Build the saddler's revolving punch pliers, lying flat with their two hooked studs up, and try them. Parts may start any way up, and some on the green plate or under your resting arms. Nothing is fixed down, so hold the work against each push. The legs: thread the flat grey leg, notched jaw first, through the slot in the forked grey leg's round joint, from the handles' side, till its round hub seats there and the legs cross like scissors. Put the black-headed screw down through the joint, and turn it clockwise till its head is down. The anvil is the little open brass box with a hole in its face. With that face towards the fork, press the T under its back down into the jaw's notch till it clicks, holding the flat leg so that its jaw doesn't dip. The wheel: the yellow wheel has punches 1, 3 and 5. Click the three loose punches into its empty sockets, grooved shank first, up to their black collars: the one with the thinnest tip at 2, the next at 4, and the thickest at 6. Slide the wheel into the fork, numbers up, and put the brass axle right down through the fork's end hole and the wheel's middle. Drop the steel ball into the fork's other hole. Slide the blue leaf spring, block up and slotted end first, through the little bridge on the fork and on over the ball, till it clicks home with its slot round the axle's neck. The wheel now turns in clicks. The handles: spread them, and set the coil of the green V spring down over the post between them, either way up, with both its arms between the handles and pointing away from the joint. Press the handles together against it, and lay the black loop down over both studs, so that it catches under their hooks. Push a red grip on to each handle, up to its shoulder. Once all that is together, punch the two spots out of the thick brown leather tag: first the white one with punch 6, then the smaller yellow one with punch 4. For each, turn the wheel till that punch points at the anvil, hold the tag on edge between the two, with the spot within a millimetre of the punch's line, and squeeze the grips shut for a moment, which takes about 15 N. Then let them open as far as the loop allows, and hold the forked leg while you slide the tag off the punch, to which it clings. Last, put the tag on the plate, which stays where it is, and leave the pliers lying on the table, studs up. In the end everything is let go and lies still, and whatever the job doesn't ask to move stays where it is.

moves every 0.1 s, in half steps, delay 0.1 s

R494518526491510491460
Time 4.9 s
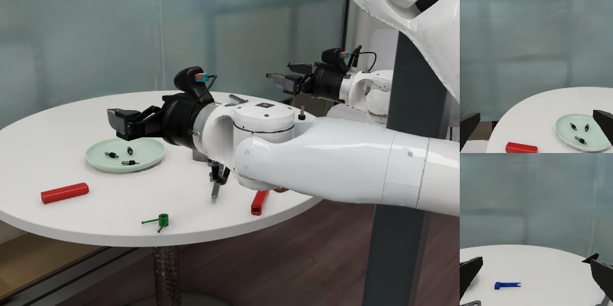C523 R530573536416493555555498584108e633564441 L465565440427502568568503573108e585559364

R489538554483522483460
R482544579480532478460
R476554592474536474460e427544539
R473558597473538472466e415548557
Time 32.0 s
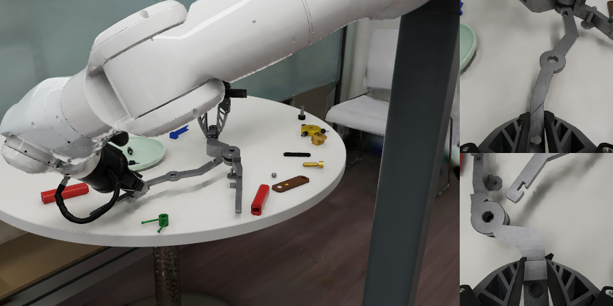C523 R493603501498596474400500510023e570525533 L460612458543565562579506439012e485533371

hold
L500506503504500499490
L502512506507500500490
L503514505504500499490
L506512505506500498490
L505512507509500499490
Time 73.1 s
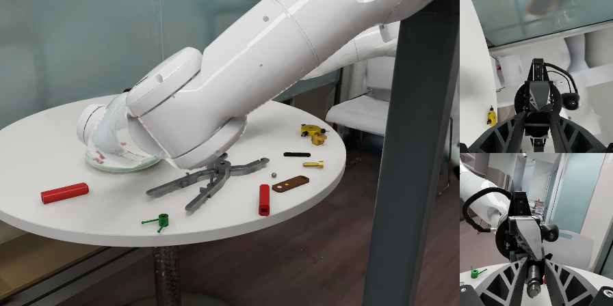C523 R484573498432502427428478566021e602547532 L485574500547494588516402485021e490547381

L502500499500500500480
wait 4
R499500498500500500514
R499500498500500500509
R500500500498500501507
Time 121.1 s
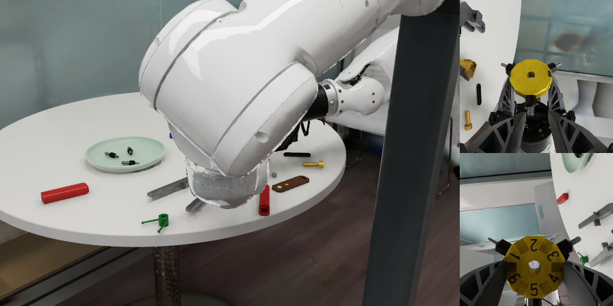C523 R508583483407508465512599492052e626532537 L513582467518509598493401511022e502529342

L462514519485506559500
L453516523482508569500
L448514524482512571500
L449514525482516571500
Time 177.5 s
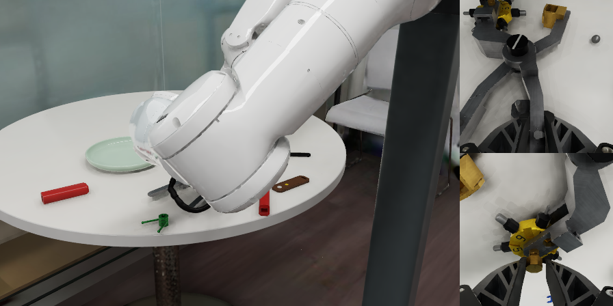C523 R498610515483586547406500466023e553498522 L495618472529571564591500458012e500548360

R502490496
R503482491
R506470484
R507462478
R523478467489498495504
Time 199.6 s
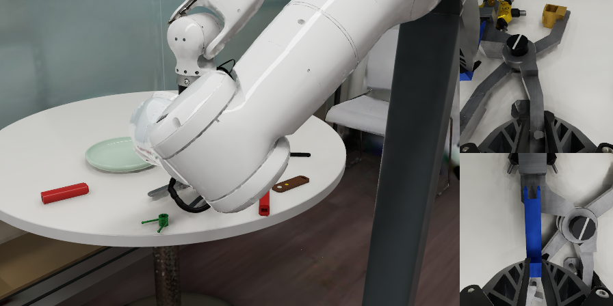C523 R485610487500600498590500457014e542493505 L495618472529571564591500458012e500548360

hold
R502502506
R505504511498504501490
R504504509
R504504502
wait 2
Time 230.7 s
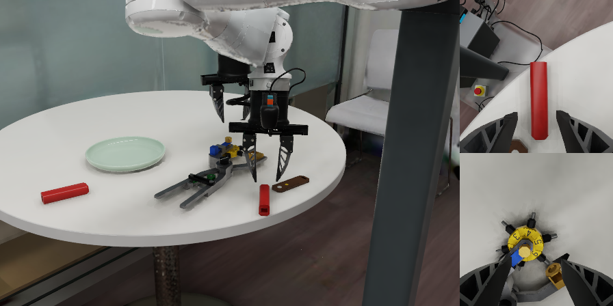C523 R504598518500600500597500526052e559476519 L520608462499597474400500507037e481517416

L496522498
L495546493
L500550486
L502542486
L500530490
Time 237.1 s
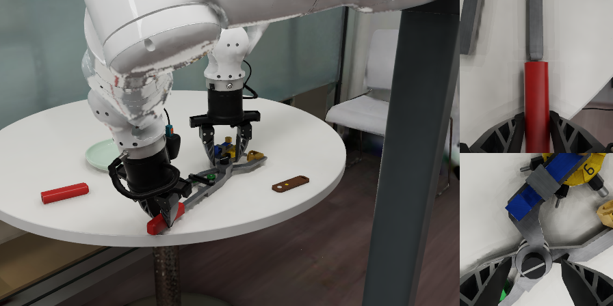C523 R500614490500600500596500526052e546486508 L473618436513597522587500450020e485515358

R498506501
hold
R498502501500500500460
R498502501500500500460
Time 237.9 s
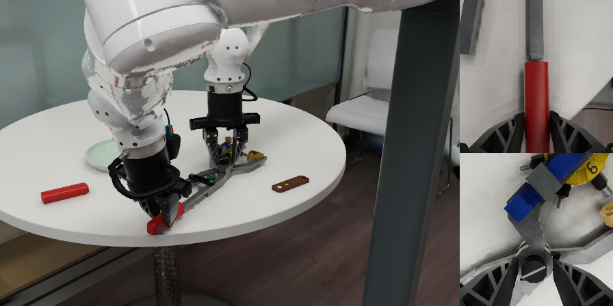C523 R499614490500600500597500526036e545487508 L473618436513597522587500450020e485515358

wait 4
L501500502
L505500504
L509500509
L511500512
L511500516
L513500518
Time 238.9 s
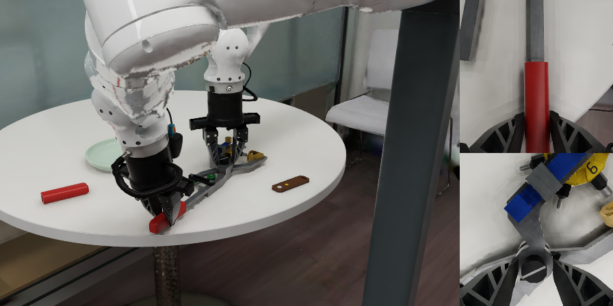C523 R499614490500600500597500526036e545487508 L474618438512597522587500451020e484515359

L509498513
L509498516
L509498516
L508498514
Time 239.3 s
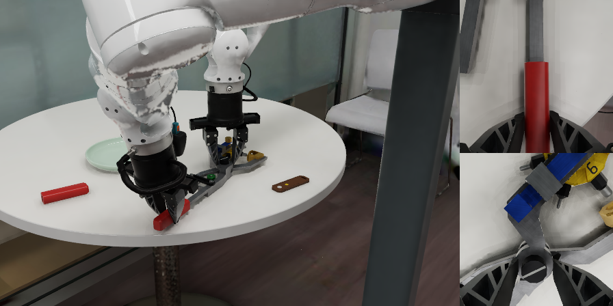C523 R499614490500600500597500526036e545487508 L475618441513597522587500451020e484516360

L509498513
L510498515
L511498519
L511498519
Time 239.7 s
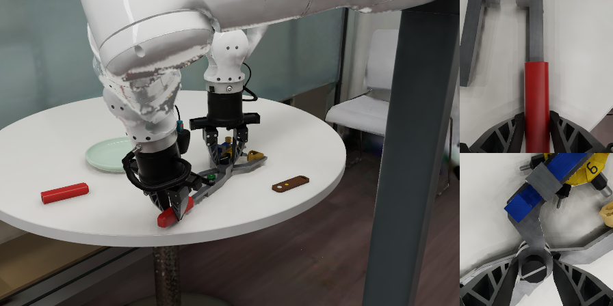C523 R499614490500600500597500526036e545487508 L477618443512597522587500451020e483517362

L512498521
L511498519
L512498521
L512498521
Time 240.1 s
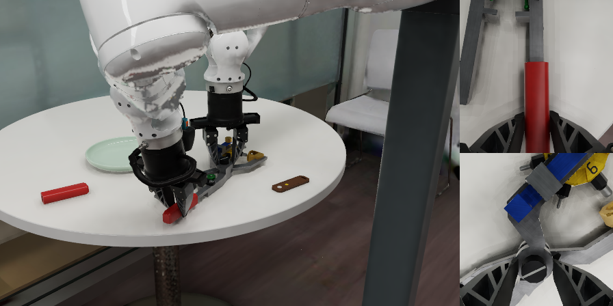C523 R499614490500600500597500526036e545487508 L479618447513597522587500451020e482517365

L511498519
L511498519
L511498519
L511498519
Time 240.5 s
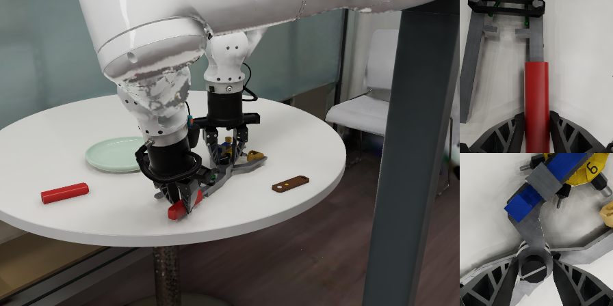C523 R499614490500600500597500526036e545487508 L481618450512597522587500451020e481518367

L511498519
L511498519
L510498518
L509498513
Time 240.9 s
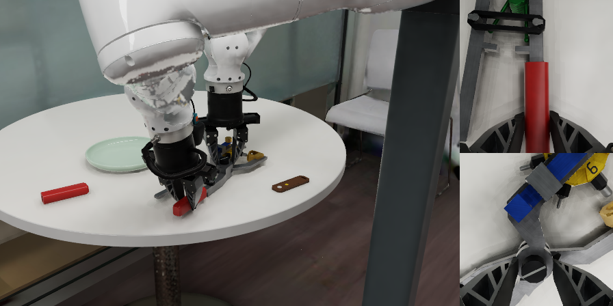C523 R499614490500600500597500526036e545487508 L482618453512597521587500451020e481519369

L508498514
L507498510
L506498508
L504498509
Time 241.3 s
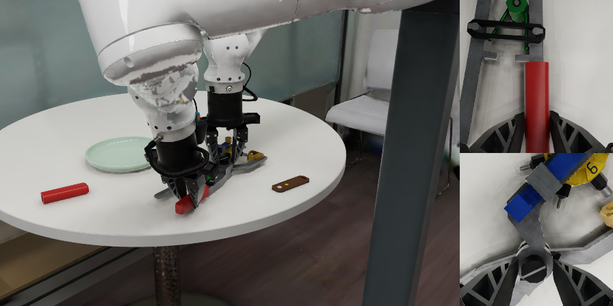C523 R499614490500600500597500526036e545487508 L483618454512597521587500451020e481520370

L506498508
L506498508
L505498511
L506498513
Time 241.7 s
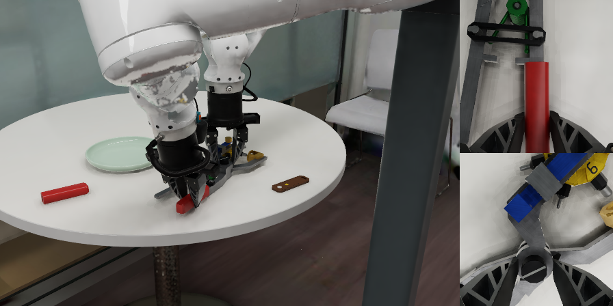C523 R499614491500600500597500526036e545487508 L483618455512597521587500451020e481520371

L506498513
L500500500500500500490
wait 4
L500498500
L500498500500500500514
L500498500500500500507
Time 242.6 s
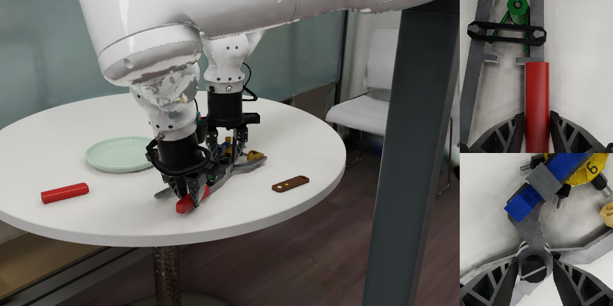C523 R499614491500600500597500526036e545487508 L483618455512597521587499452025e480520371

L500498500500500500505
hold
hold
hold
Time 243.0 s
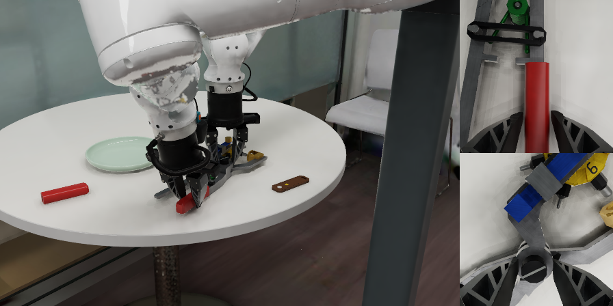C523 R499614491500600500597500526036e545487508 L483618455512597521587499451027e480520371

hold
L499490498
L499482496
L495468493
L493460490
L469454497513486501540
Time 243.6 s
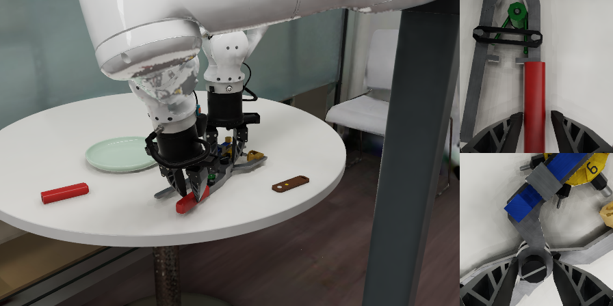C523 R499614491500600500597500526036e545487508 L483612454513597521587499451027e481518367

L448456502524472503540
L416462498534456503540
L401466498540448501540
L387480491542444500532
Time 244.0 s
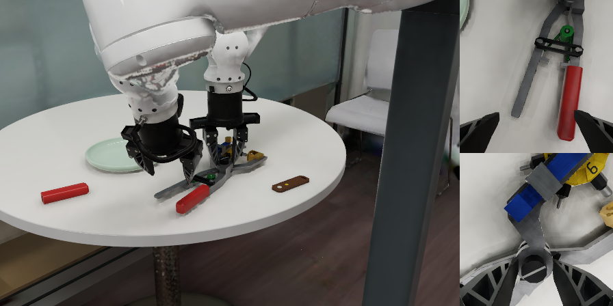C523 R499614491500600500597500526036e545487508 L468603456502589546597509478087e486516357

L384492491540446501517
L385508490540446501500
L386516494540446501500
L391536491539446500500
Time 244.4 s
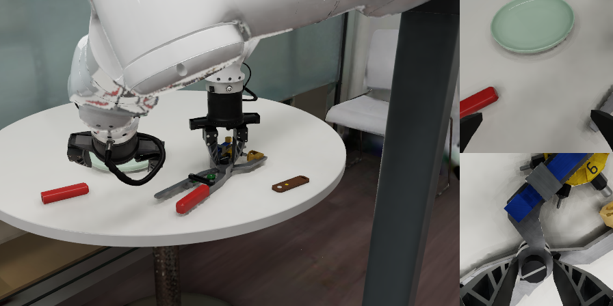C523 R499614491500600500597500526036e545487508 L444602456478570568597510520103e490519352

L397546496540448501500
L424558497533456499500
L444560497528462498500e507570531
L474538501514480500500e510548518
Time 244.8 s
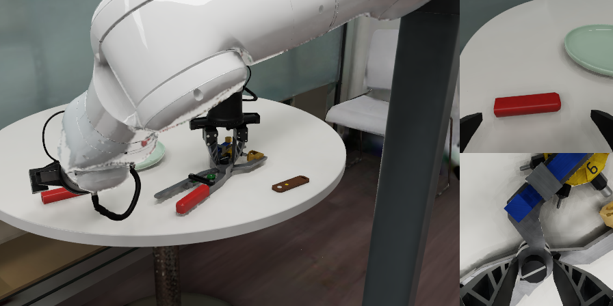C523 R499614491500600500597500526036e545487508 L426610456454551573585502553103e490527355

L497520500503494498500
hold
hold
L500504497
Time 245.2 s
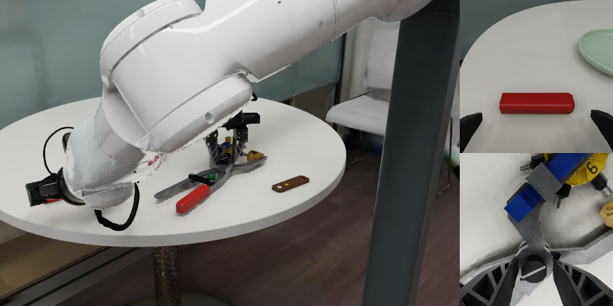C523 R499614491500600500597500526036e545487508 L426612456452550572584500555103e491531356

L500504497
hold
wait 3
L489514520500502500500
L480526538500504500500
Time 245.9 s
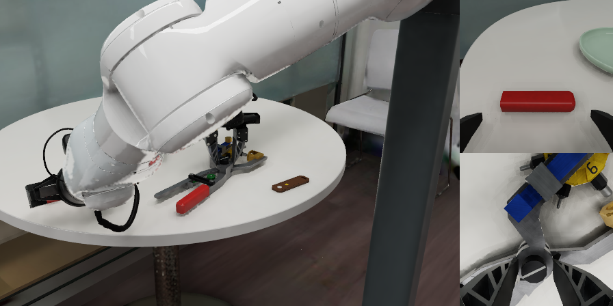C523 R499614491500600500597500526036e545487508 L425614456453551572584500555103e490532358

L479524544
L482520537
L487514526
L490510521
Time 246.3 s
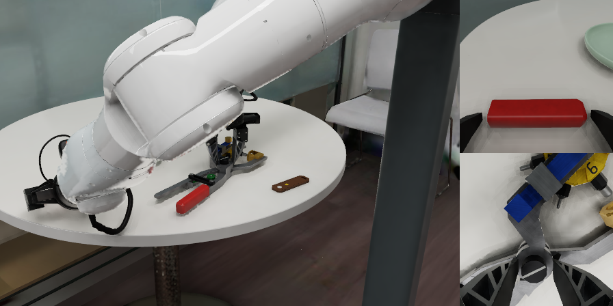C523 R499614491500600500597500526036e545487508 L421618464454550573584500554103e489537365

L494504512
L497500507
L500498503500500503460
L498498501500500503460
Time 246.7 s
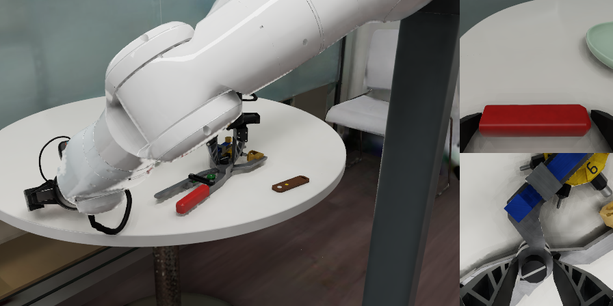C523 R499614491500600500597500526036e545487508 L421619464453550573584500554091e489538367

L500498503500502500460
L502498503500502500460
L500498503500500500460
L498498501500500500460
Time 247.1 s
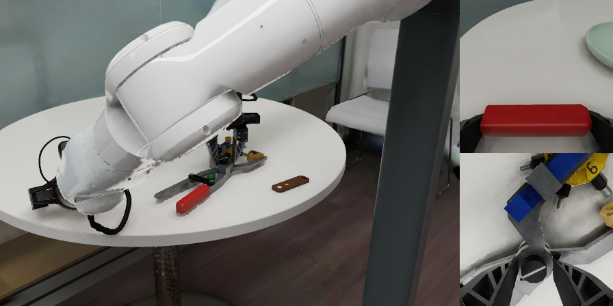C523 R499614491500600500597500526036e545487508 L421619465454550573584500553088e489538367

L500486503
L500474503
L500468500488514511490
L499472496475526517490
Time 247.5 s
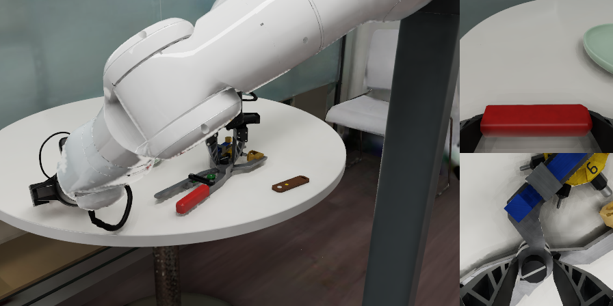C523 R499614491500600500597500526036e545487508 L421616465456552573587504550088e488535366

L504470492464538525490
L506466491457546530490
L508466490455548529490
L506466488455548529490e489466495
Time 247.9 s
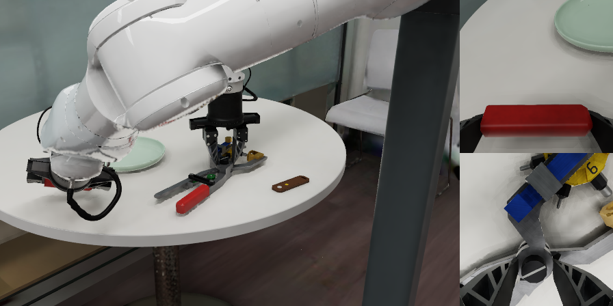C523 R499614491500600500597500526036e545487508 L423612463467567567594531516088e485528365

L512470486455550529490e491470497
L512470486457548530490
L514476485457548530490
L519484482455548529490
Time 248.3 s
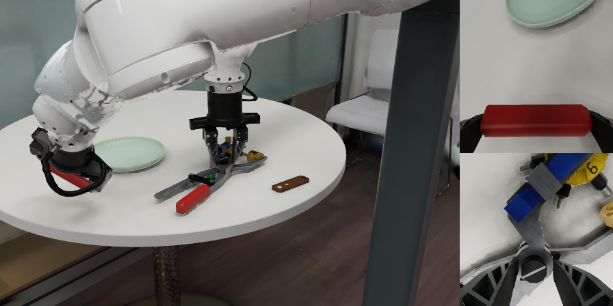C523 R499614491500600500597500526036e545487508 L427607459473581552583547469088e483521365

L522490482455550529490
L522496487455550529490
L522504487455550529490
L524508488455550529490
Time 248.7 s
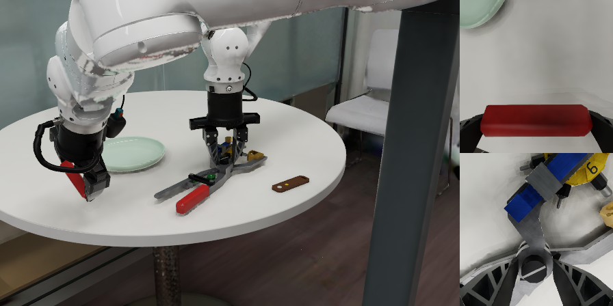C523 R499614491500600500597500526036e545487508 L431608454470590532554544428088e480515369

L522514490455550526490
L519516492455552526490e491498533
L517520493455552529490e492504537
L518524495455550529490
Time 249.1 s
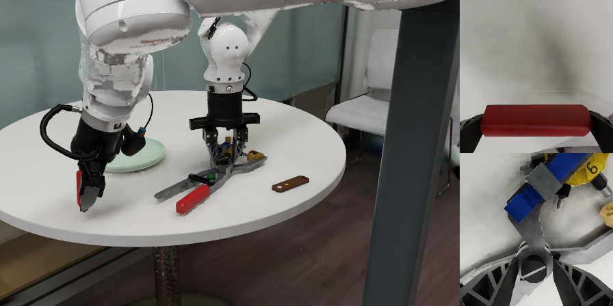C523 R499614491500600500597500526036e545487508 L433611451459590514516522404088e478513375

L518524497460542523490
L508516501468536520490
L505508504482520510490
L505502504495508503490
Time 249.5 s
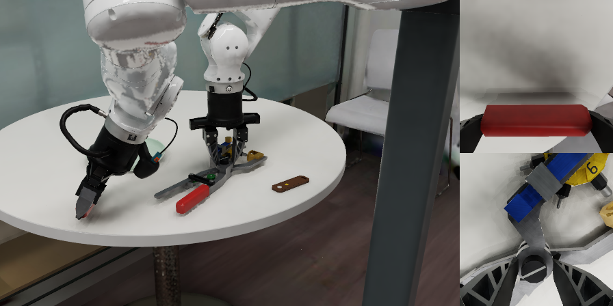C523 R499614491500600500597500526036e545487508 L436615450450587505491500400088e477514382

L500496503
hold
L497498502
hold
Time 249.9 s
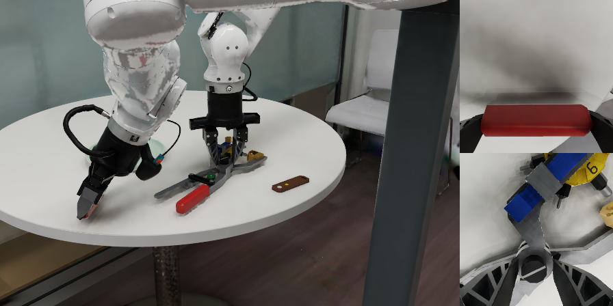C523 R499614491500600500597500526036e545487508 L436615450450586505490500400088e477514383

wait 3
L498506501500498500490
L497514500502496499490
L500516500
L502512499
L501506502
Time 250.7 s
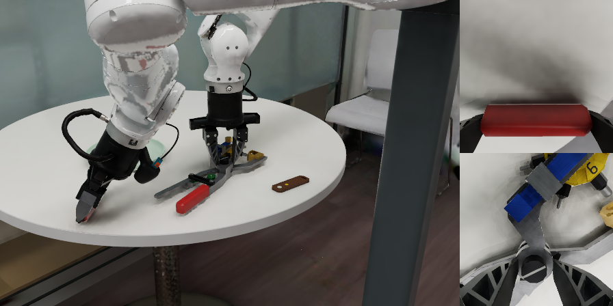C523 R499614491500600500597500526036e545487508 L435617450450586505492501400088e477515384

hold
L503500500502498499514
L503500500502498499513
L503502500500500500511
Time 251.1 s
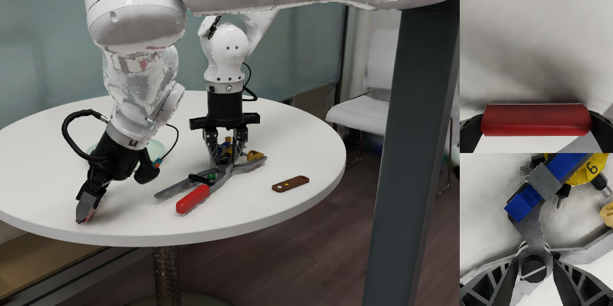C523 R499614491500600500597500526036e545487508 L435617450450586505492501400098e477515384

L503502498
L503502498
L503502498
L508494497
L513484498
L516470499
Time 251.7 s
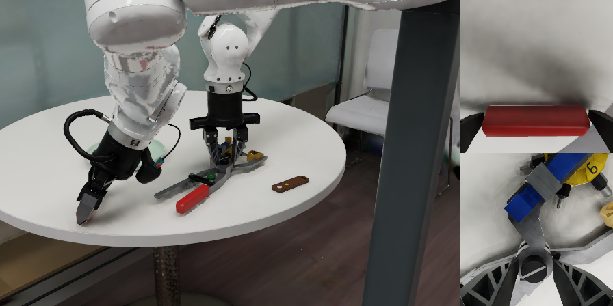C523 R499614491500600500597500526036e545487508 L437615450450586505492501400099e477514383

L519460499
L510472498509482491460
L500486497516464484460
L491494494518448477460
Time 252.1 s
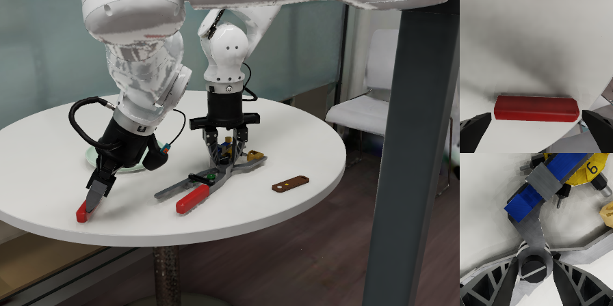C523 R499614491500600500597500526036e545487508 L439611450454589504504506400067e477513380

L493496490522440472469
L491494491524436471482
L491494491524436471493
L493494493524436471500e509528481
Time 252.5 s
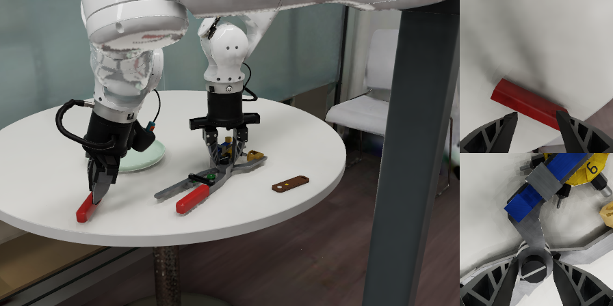C523 R499614491500600500597500526036e545487508 L438610448473596502549516414037e478515378

L491494491524436471500e510530479
L493496490524436471500
L493494490524436471500
L494496492524436471500
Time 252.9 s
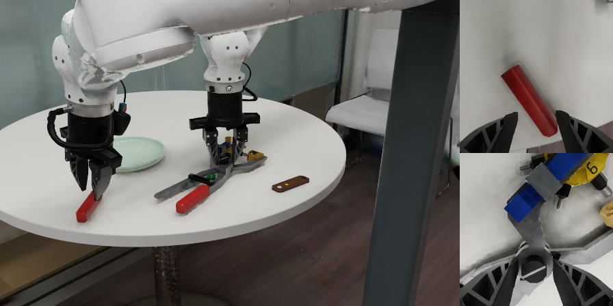C523 R499614491500600500597500526036e545487508 L438609447491599511585513449036e479520375

L491496491524436471500
L491496491522446475500
L491496491518454480500
L495498493509474489500
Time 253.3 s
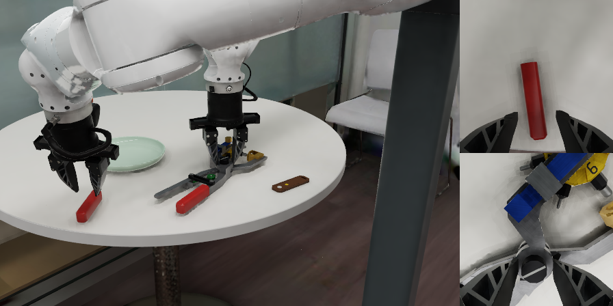C523 R499614491500600500597500526036e545487508 L437608446502597525599502487036e481523371

L499500496502492496500
hold
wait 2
L501522504
L500544510500496500500
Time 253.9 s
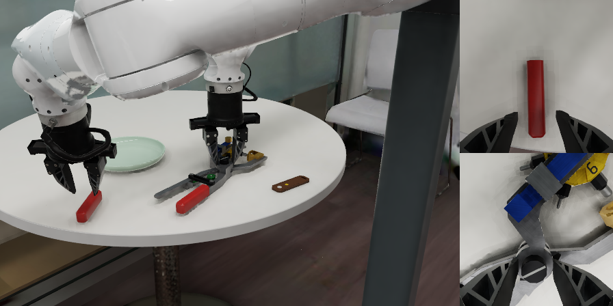C523 R499614491500600500597500526036e545487508 L436609446502597526600501491036e482524371

L502550513
L505542514
L502528510
L503522508
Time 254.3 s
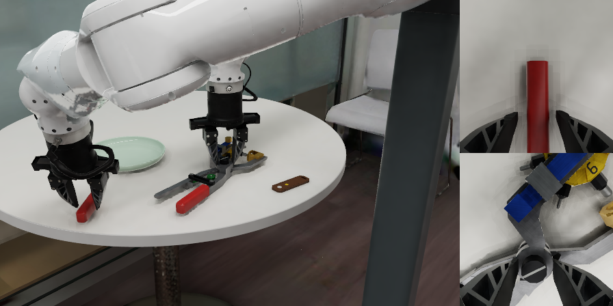C523 R499614491500600500597500526036e545487508 L436618448501597526600501492036e482528374

L501512504
L501504502
L501500502500500500464
L501500502500500500464
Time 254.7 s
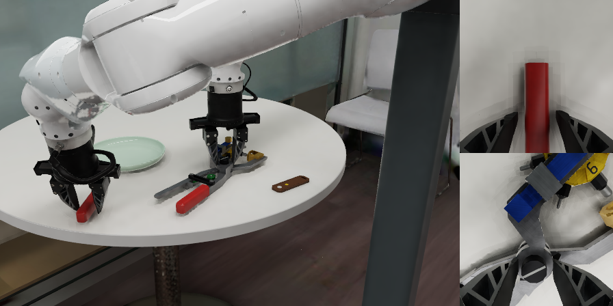C523 R499614491500600500597500526036e545487508 L436619448501597526600500493022e482529375

L501500502500500500478
L501500502500500500481
L501500502500500500481
L500500500500500500481
L500488500
L501476502
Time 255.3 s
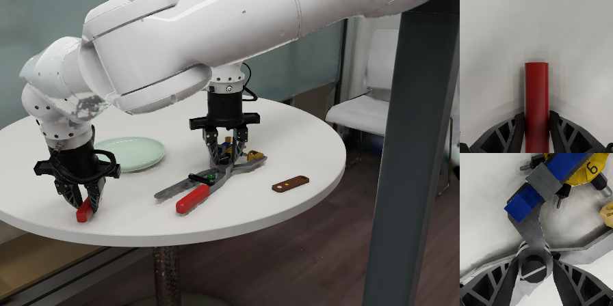C523 R499614491500600500597500526036e545487508 L437618448502597525600500493020e482527374

L522466500500520500490
L544464496500538500490
L569482491500556500490
L588498487501568502490
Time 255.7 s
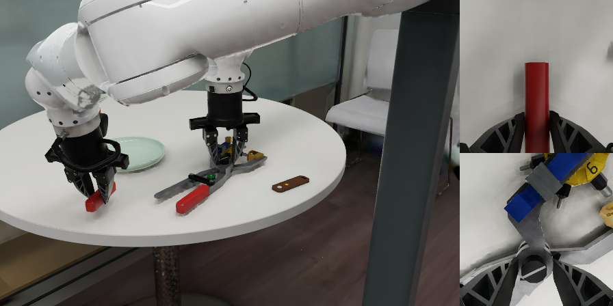C523 R499614491500600500597500526036e545487508 L446613449508597525595500468020e482525372

L579522487498560501490
L556536490498548501490
L527526496500526500490
L512510499499508498490e504512502
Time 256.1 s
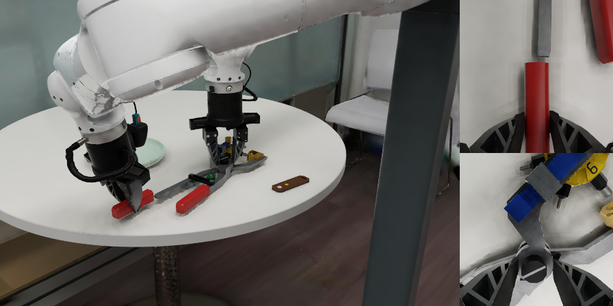C523 R499614491500600500597500526036e545487508 L458618447516597520578500438020e482524369

hold
hold
hold
hold
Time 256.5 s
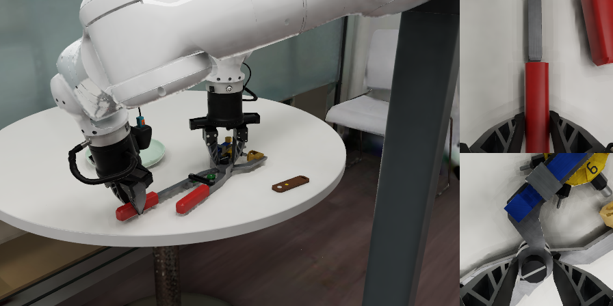C523 R499614491500600500597500526036e545487508 L458618447516597520578500438020e482526370

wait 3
L502500503
L506500505501498502490
L509500509
L509500509
L509500513
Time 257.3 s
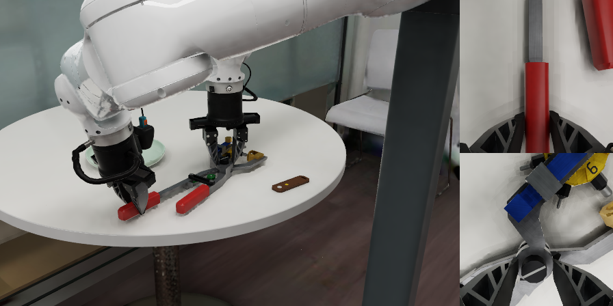C523 R499614491500600500597500526036e545487508 L459618448515597520579501439020e482526370

L514498517
L511498512
L511498512
L513500515
